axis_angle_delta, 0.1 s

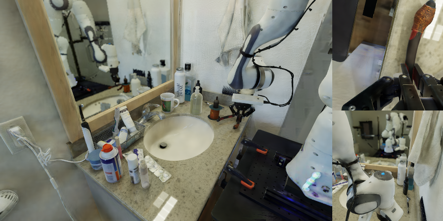R 328 -253 30, 0 1 -100, 95 32 0, 14. Camera 115 596 524, 59 -65 -48, -75 -66 -2

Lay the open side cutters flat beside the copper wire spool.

position: -0.1 -0.2 -0.1; rotation: -0.88 -0.37 -0.30 0.6; gripper: 0.0
